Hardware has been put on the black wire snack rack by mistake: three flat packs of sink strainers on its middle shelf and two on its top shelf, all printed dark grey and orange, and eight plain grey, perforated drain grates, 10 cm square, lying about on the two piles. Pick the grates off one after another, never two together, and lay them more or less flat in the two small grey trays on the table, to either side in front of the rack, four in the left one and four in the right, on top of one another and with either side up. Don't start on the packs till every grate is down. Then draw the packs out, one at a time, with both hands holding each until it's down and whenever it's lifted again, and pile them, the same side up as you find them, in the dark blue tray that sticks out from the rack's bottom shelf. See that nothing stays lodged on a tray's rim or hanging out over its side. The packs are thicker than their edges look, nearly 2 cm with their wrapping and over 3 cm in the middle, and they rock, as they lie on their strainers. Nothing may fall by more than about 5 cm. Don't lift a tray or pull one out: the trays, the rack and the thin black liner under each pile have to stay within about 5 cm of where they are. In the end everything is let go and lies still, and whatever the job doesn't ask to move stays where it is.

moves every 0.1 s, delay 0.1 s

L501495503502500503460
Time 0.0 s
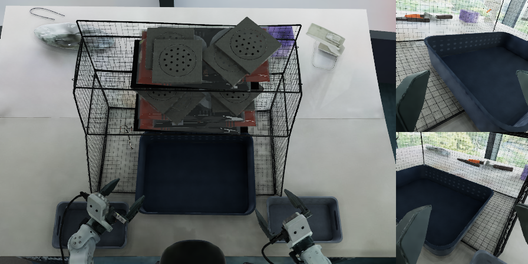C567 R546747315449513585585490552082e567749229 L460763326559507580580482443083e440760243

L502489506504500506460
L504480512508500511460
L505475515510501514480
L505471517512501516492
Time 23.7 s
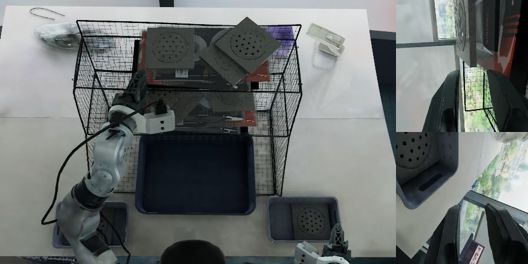C567 R588757299528546584495413549025e560741216 L475682362527519595495598482026e443707293

R500506495497500501500
R500504497
R500503499
hold
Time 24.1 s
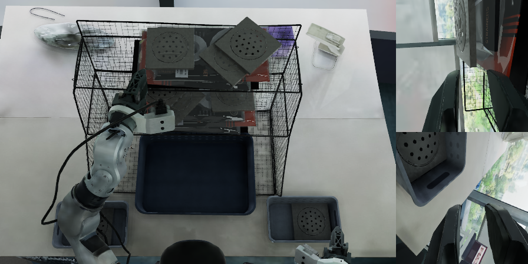C567 R588759298528549583496415552025e560740215 L475682362527519595494598482026e443707293

hold
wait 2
L501501503
L502503506
L503503509
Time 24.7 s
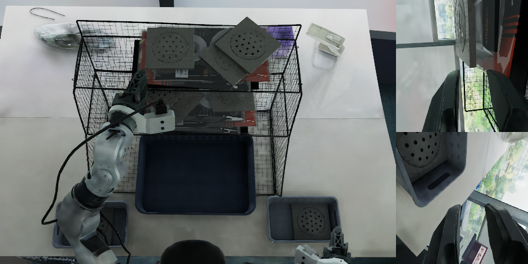C567 R588759298528549583496415552025e560740215 L475682363527519594495598482026e443707294

L504502509
L504502510
L503501509
L503501510
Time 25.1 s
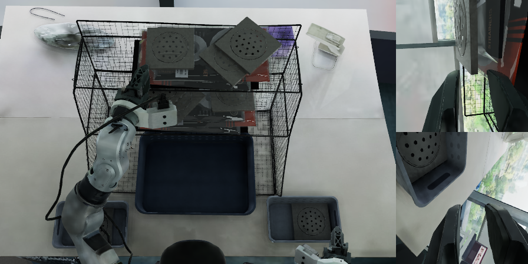C567 R588759298528549583496415552025e560740215 L476683366527519594495598482026e445707295

L503501509
L503500509
L504499509
L503499506502499501475
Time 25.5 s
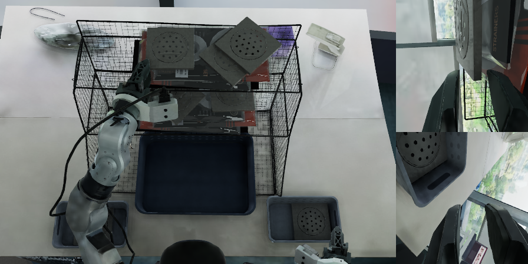C567 R588759298528549583496415552025e560740215 L476683369527519595496598482026e447707296

L501500503503499500475
L501498501505500499489
L501501501505500499490
L501500500506500499491
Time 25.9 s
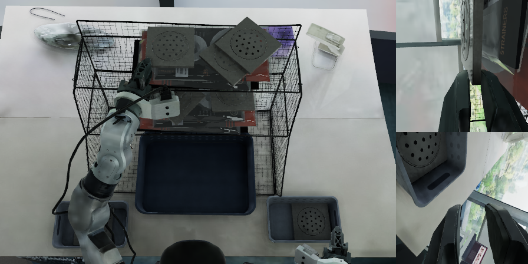C567 R588759298528549583496415552025e560740215 L477682370526513596497599487010e447707296

L501499499507500499491
L501497499508500498491
L500496499509500498492
L500492498508500498492
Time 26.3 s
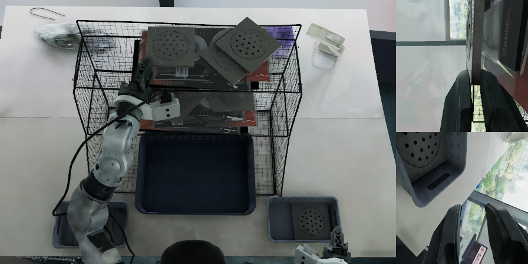C567 R588759298528549583496415552025e560740215 L477681370526506596499600495009e446710296

L500487497508500498492
L499488497506500499492
L499493498503500499492
L500497499
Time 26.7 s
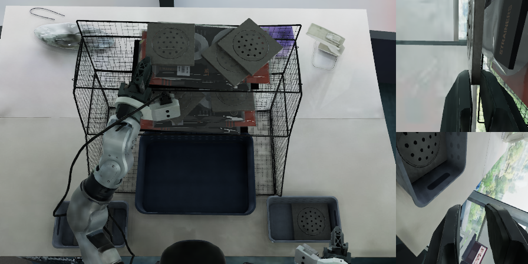C567 R588759298528549583496415552025e560740215 L477679370526499596500600501009e446711296

L500497499
L500497499
L500497499
L500498499
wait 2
